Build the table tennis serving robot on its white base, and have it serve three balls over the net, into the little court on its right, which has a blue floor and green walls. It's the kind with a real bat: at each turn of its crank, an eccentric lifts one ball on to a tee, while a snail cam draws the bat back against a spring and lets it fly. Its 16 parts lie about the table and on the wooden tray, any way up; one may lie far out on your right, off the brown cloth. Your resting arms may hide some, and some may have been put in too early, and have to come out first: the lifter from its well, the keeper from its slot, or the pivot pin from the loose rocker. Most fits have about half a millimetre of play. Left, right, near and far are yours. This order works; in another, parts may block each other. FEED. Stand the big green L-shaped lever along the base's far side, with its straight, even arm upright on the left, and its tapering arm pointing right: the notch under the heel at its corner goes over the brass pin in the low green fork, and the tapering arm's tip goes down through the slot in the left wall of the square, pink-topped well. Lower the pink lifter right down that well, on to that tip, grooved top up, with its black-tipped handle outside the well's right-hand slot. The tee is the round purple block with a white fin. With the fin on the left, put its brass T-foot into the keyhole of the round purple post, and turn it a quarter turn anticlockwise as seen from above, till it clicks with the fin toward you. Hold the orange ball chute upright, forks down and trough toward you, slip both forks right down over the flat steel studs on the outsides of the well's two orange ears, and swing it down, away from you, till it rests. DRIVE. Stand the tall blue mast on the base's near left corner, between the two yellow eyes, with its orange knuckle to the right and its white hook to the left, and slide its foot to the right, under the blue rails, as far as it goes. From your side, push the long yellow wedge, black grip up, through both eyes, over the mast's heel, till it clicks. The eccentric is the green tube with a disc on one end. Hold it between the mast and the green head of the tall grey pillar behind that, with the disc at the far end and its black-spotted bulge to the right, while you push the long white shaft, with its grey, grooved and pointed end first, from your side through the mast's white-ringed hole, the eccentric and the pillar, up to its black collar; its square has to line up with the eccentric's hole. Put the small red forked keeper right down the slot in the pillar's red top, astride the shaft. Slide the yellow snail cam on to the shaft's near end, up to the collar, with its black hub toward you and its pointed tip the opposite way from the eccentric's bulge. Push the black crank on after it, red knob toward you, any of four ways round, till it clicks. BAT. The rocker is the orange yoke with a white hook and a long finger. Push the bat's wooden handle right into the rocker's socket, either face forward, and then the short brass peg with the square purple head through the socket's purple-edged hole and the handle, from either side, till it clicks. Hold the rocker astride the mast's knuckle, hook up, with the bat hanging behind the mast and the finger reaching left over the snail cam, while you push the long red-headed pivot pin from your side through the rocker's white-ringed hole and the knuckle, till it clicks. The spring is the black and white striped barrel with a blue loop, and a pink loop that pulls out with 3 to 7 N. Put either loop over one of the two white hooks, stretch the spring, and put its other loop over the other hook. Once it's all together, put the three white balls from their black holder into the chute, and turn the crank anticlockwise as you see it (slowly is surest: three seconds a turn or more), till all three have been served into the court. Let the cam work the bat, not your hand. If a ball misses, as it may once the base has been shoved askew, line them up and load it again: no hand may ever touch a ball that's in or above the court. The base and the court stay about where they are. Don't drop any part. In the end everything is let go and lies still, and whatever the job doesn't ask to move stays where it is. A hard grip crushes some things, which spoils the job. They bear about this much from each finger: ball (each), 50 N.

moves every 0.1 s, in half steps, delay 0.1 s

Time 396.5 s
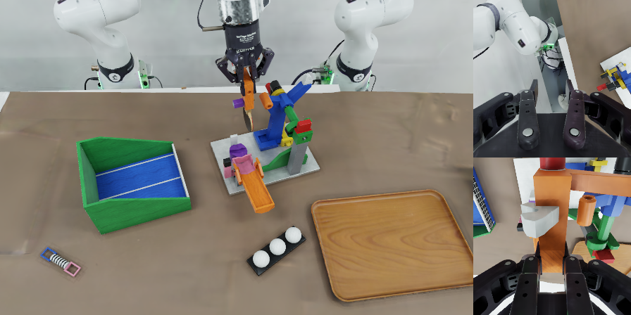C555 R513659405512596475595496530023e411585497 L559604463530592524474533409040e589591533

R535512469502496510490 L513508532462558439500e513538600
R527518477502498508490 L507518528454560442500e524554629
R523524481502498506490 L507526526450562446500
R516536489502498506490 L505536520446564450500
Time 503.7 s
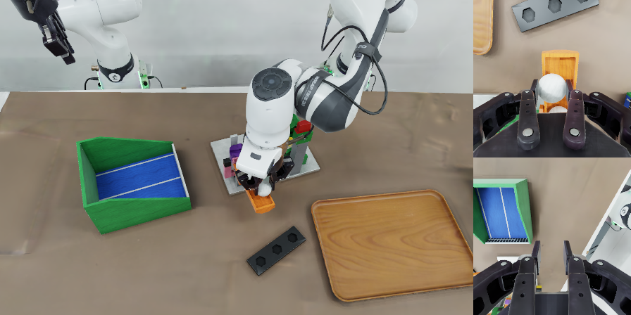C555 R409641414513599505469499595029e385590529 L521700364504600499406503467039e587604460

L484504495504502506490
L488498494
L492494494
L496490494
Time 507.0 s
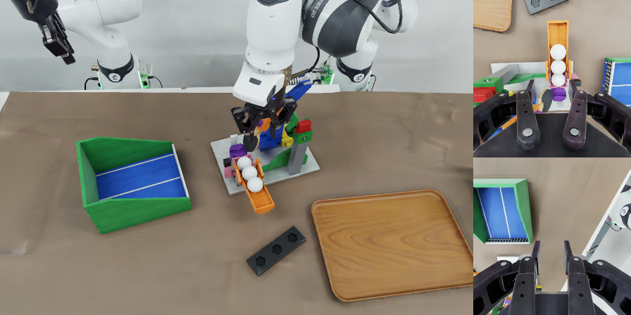C555 R409641414513599505469499595029e385590529 L518663385502600495404501470047e593591482

L538454691484494493500
L540472691482494493500
L540484689480492495500
L538506687478492495500
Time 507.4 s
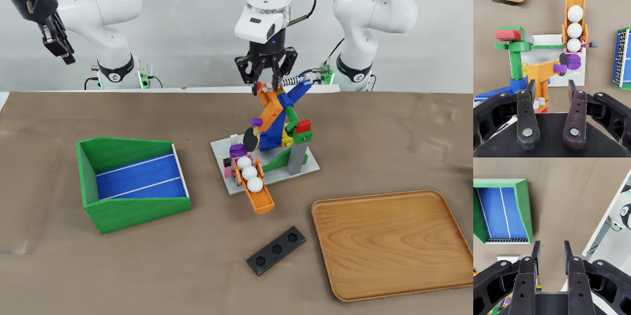C555 R409641414513599505469499595029e385590529 L521657410506599490405503470046e600585504

L536522683478494497500
L535550661478494497500
L533570639478494499500
L527588593480494501500
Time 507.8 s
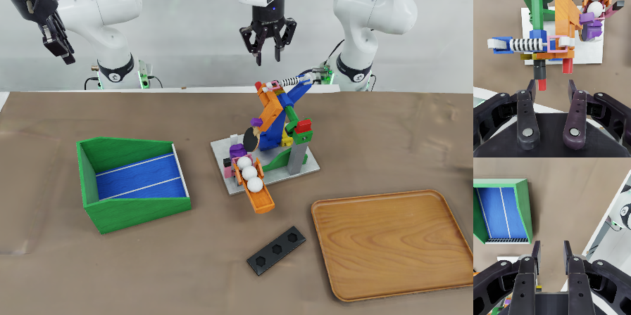C555 R409641414513599505469499595029e385590529 L525661438510598484405504469046e609586527

L520598557482496501500
L513588518486496504500
L508576496490496504500
L500544492494496504500
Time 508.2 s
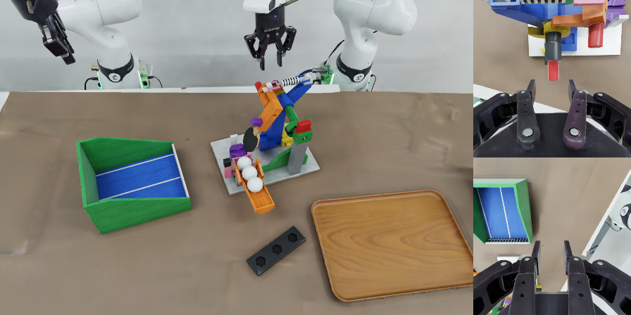C555 R409641414513599505469499595029e385590529 L529678448511597478405504468046e614589536

L494516492494498504500
L488498494494498504500
L486490494494498504500
L486490496494498504500
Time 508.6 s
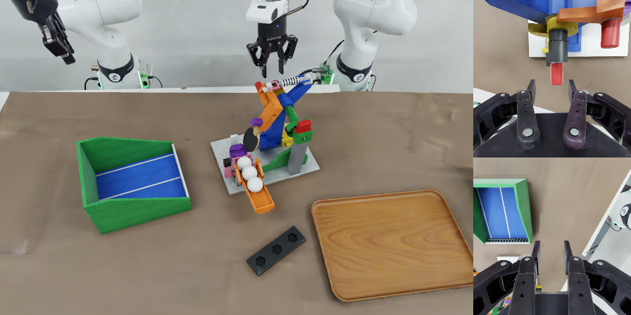C555 R409641414513599505469499595029e385590529 L530681447511597478405503468046e614589536

L486490496494498504500
L488492496
L492492498
L496494498
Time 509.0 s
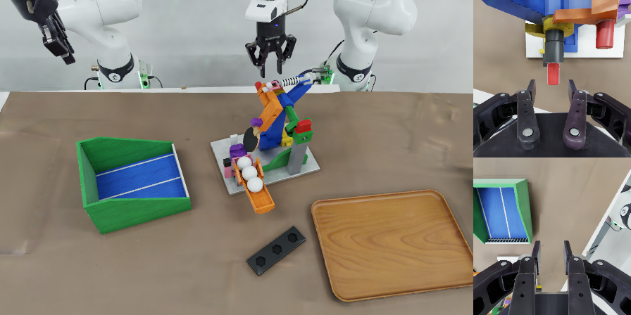C555 R409641414513599505469499595029e385590529 L528680447509597476405501467046e614589536

L500494498
L500496498
L502496498
L502498498
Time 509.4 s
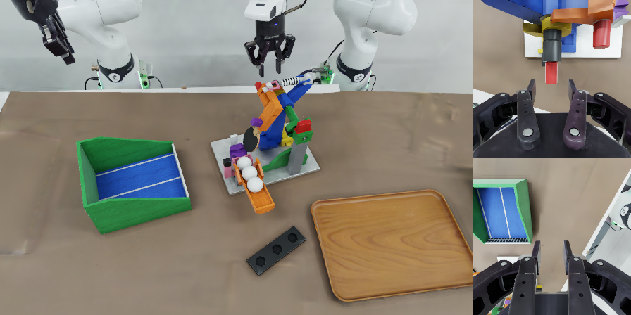C555 R409641414513599505469499595029e385590529 L528680447509597476406501467046e614589537

L504498498
L504498498
L504498498
hold
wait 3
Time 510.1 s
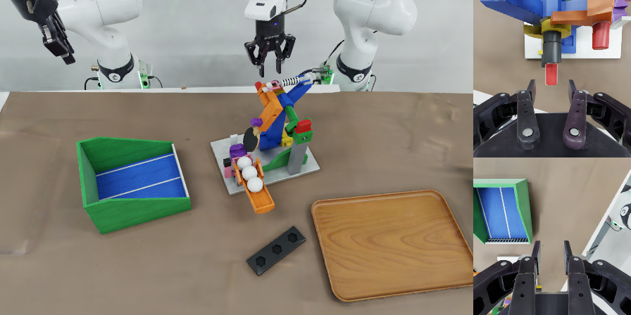C555 R409641414513599505469499595029e385590529 L528680446509596475405501467046e614589537

L502514498
L504528494
L504544490
L504558486
L503564484
L501564482
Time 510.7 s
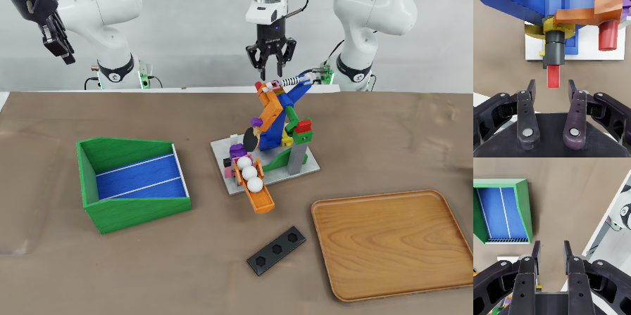C555 R409641414513599505469499595029e385590529 L529684446510596474405501467046e613589536

L499554482
L497546484
L494534488
L494526490
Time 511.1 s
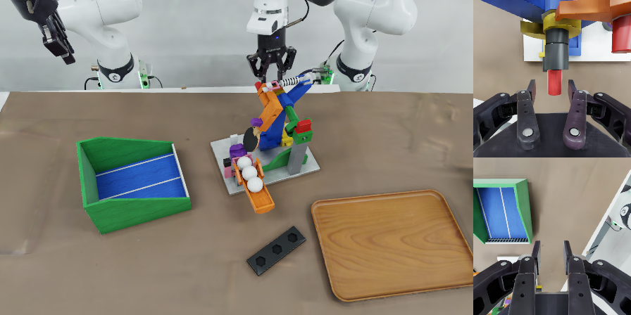C555 R409641414513599505469499595029e385590529 L530689445510596474405501467046e612589534

L494520492
L496516492
L496514494
L496512496
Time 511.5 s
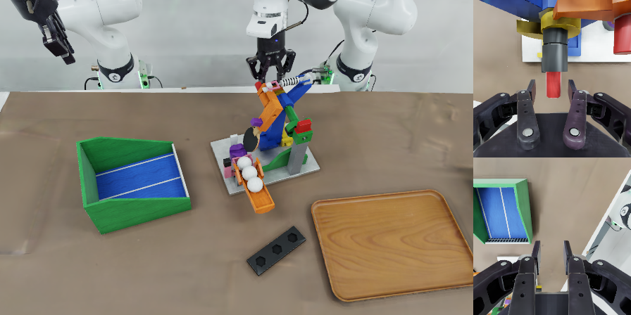C555 R409641414513599505469499595029e385590529 L530691444510596475405501467046e611588533

L498506498
hold
L500498500502500500460
L500496500500500500460
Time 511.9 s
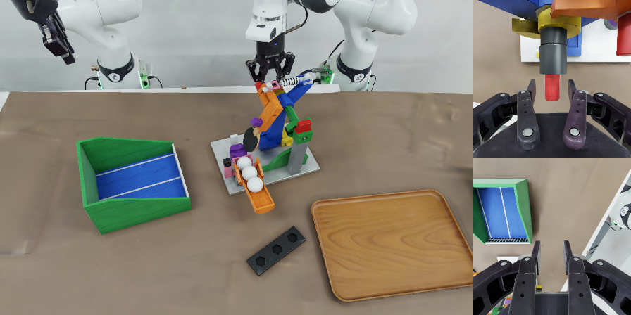C555 R409641414513599505469499595029e385590529 L529692444510596475405501467045e610588532

L500496500500500500460
L500496500500500500470
L500496500500500500479
L500496500500500500479
